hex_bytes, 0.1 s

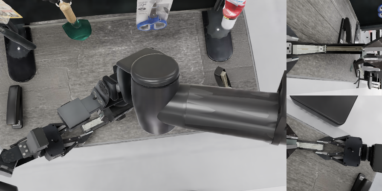R -91 799 112, -28 94 -17, -54 0 84, 11. L -162 922 85, 81 43 41, 45 1 -89, 29. Camera 942, 0 98 19, 100 0 0

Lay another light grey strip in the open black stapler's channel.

83382689A7E780F830FFF800800800800800800FFF
